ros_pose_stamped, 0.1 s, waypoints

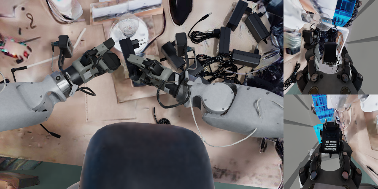R 408 52 195, 39 90 -19, -20 -12 -97, 53. L 442 106 183, 67 -74 -8, 24 10 97, 68. Camera 142 0 1280, 17 2 -99, 10 -100 0
right_pose: {position: {x: 0.4076, y: 0.0517, z: 0.1949}, orientation: {x: -0.742, y: 0.209, z: -0.087, w: 0.631}}
right_gripper: {position: 0.0527}
left_pose: {position: {x: 0.4416, y: 0.1057, z: 0.1834}, orientation: {x: 0.650, y: 0.347, z: 0.163, w: 0.656}}
left_gripper: {position: 0.0677}

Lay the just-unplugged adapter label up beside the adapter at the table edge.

right_pose: {position: {x: 0.3907, y: 0.0199, z: 0.1899}, orientation: {x: -0.753, y: 0.194, z: -0.107, w: 0.620}}
right_gripper: {position: 0.0119}
left_pose: {position: {x: 0.4198, y: 0.1237, z: 0.1884}, orientation: {x: 0.650, y: 0.345, z: 0.163, w: 0.658}}
left_gripper: {position: 0.0682}
